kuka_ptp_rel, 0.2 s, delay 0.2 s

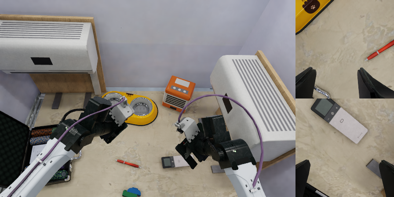R joints 12 70 81 -71 -10 -31, 247 -241 252, 45 26 -86, 67 -73 13, 85. L joints -35 91 97 -52 4 21, 337 72 276, 53 -45 -72, -78 -60 -20, 48. Camera -9 -3 939, 60 -9 -80, -5 -100 7

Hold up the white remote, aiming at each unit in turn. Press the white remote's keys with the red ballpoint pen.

R: PTP_REL {A1 -1.84, A2 4.96, A3 -3.43, A4 1.79, A5 -3.56, A6 -11.11}
L: PTP_REL {A1 -1.86, A2 5.51, A3 -0.88, A4 -0.90, A5 2.04, A6 7.63}
L: GRIP(47.2)
